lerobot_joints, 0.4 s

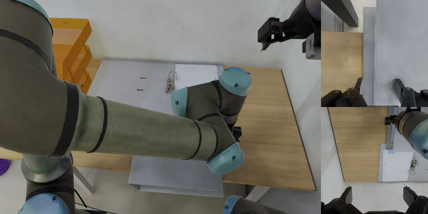R joints 75 -125 112 -105 -84 -11, 383 -237 428, 48 -1 -88, 2 100 0, 87. L joints 22 -75 114 -128 -90 -68, 313 -120 74, 0 3 -100, 0 100 3, 56. Camera -88 0 774, 62 9 -78, 9 -99 -5
{"right_j1.pos": 75.3, "right_j2.pos": -125.0, "right_j3.pos": 111.6, "right_j4.pos": -105.3, "right_j5.pos": -83.7, "right_j6.pos": -11.1, "right_grip.pos": 99, "left_j1.pos": 21.9, "left_j2.pos": -75.2, "left_j3.pos": 113.6, "left_j4.pos": -127.9, "left_j5.pos": -89.7, "left_j6.pos": -67.7, "left_grip.pos": 64}

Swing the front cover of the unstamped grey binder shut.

{"right_j1.pos": 75.3, "right_j2.pos": -125.0, "right_j3.pos": 111.6, "right_j4.pos": -105.3, "right_j5.pos": -83.7, "right_j6.pos": -11.1, "right_grip.pos": 100, "left_j1.pos": 21.7, "left_j2.pos": -73.4, "left_j3.pos": 114.4, "left_j4.pos": -131.0, "left_j5.pos": -89.9, "left_j6.pos": -68.0, "left_grip.pos": 64}
